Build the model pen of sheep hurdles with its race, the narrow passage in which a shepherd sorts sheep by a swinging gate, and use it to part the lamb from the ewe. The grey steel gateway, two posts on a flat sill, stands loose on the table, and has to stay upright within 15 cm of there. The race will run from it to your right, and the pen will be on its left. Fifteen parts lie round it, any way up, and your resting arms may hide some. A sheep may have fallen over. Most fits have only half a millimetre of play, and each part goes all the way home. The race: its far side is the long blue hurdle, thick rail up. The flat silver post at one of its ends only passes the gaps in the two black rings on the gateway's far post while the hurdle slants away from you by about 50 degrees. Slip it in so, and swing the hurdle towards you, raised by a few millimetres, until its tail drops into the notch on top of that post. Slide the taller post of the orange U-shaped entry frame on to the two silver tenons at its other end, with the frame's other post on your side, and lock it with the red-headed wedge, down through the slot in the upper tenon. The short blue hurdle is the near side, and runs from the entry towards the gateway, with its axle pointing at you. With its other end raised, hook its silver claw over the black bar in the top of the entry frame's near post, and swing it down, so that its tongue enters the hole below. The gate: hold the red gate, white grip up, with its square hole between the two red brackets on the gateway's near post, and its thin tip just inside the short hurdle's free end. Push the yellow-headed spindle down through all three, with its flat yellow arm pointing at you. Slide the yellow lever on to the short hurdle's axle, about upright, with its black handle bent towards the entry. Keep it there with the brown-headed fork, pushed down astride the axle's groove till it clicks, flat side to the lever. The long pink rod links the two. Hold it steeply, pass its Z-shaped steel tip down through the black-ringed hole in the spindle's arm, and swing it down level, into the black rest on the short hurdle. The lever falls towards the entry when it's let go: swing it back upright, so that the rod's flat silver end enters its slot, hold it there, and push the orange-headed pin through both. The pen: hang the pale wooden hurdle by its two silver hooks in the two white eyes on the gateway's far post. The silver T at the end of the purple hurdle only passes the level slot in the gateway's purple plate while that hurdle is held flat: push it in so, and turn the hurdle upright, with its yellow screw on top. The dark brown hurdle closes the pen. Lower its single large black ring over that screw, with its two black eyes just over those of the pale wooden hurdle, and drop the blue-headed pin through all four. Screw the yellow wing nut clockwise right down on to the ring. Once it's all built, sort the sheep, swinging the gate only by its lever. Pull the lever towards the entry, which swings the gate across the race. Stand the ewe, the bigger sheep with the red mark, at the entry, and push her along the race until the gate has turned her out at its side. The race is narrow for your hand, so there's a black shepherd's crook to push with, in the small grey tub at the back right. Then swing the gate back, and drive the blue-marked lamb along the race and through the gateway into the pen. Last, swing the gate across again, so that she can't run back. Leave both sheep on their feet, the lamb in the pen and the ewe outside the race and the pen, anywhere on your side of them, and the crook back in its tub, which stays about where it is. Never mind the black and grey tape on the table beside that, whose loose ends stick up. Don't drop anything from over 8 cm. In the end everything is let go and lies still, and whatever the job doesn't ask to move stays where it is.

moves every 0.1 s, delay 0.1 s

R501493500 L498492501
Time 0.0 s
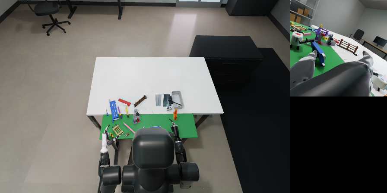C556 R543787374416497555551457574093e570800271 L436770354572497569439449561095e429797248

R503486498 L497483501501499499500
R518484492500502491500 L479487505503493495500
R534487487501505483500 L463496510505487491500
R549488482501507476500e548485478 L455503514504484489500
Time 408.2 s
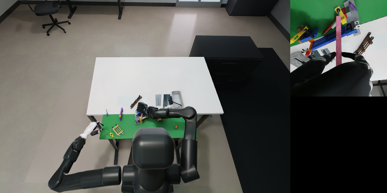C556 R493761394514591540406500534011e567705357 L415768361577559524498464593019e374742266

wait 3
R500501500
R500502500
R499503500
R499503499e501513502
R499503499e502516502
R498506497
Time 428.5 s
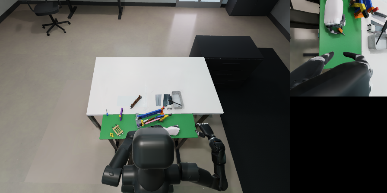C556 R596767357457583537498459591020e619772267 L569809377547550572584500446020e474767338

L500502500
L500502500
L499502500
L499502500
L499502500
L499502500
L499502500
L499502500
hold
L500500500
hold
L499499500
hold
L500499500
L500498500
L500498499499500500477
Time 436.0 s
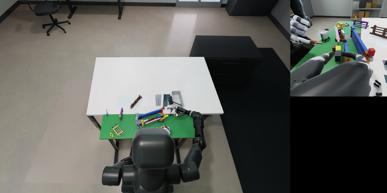C556 R556783399408525471472504596021e598767329 L539791371500543591580445526013e464799298

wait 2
R498502499
R496504499
R495506498
R495507498
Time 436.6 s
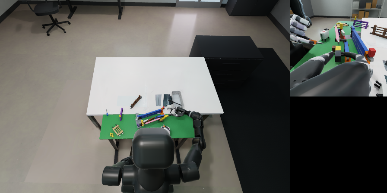C556 R555784399407525472472504596021e597768329 L539791371500543591580445526013e464799298

R494506498
R495505498e504500497
R495505498e505499496
R496506497
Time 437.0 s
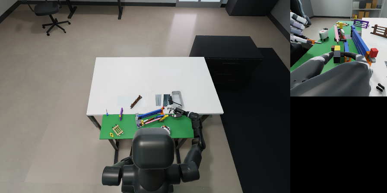C556 R553785398407525472472504596021e597769328 L539791371500543591580445526013e464799298

R498504498
R496504498
R495505498
R496504498
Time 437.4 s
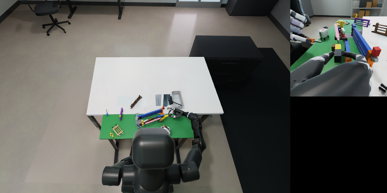C556 R552787397408525472472504596021e597769327 L539791371500543591580445526013e464799298

R497503498500500499477
R499501499500500499477
R500501499500500500492
R500501500499500500492
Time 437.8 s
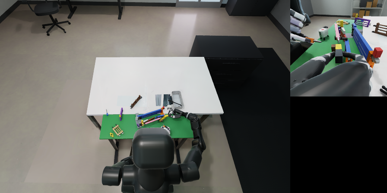C556 R551788397408526472471503596014e597770327 L539791371500543591580445526013e464799298

R501501500499500500492
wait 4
R499499498501500497492
R498499497502500494492
R497498495503500493492
R497498494503499493492
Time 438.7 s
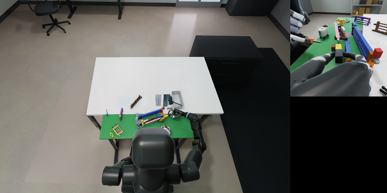C556 R550788397408529472472503596014e598770326 L539791371500543591580445526013e464799298

R497498493503499493492
R496498493503499493492
R496498493503499494492
R496498493503499494492
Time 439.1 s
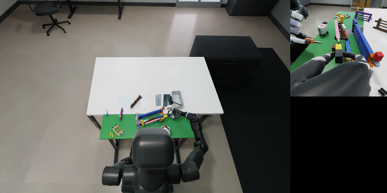C556 R549786395412539474472501596014e601770324 L539791371500543591580445526013e464799298

R497498493502499493492
R496498493503499493492
R496498493503499493492
R496498493503499494492
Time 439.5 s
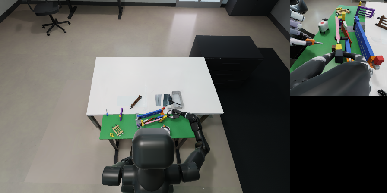C556 R547785394415547475472500596014e603769322 L539791371500543591580445526013e464799298

R498499495502499496492
R499500497
hold
hold
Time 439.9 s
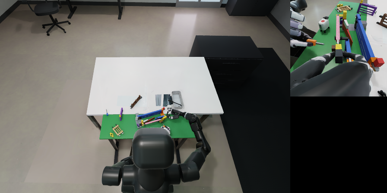C556 R546784392418551476472499596014e604769321 L539791371500543591580445526013e464799298

hold
hold
hold
R499500499501499499492
R498499498502499497492
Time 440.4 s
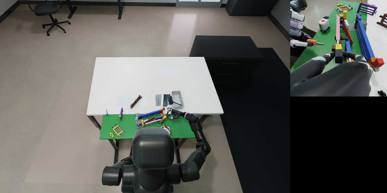C556 R546784392418552476471499596014e604769321 L539791371500543591580445526013e464799298

R497499498503499496492
R496498498504499496492
R496498499504499496492
R496498499503499496492
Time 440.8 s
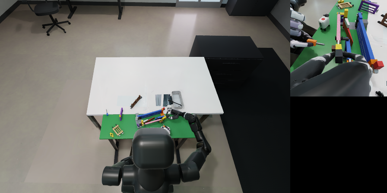C556 R545783391421557477470496595014e605769321 L539791371500543591580445526013e464799298

R496497499503499495492
R495496499503500494492
R494496499503500493492
R494497499503499493492
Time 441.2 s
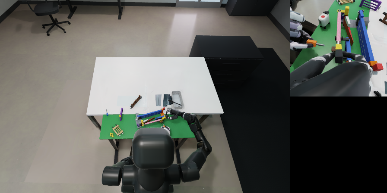C556 R544783391424562479469495595014e605768321 L539791371500543591580445526013e464799298

R494497499502499493492
R494497499502499493492
R494497499502499493492
R494496499503499493492
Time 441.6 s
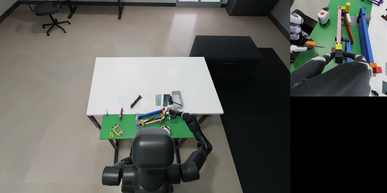C556 R542782390432570481469495595014e606766323 L539791371500543591580445526013e464799298

R494497499503499493492
R493497498502499493492
R493497498502500493492
R494497498503500493492e493502506
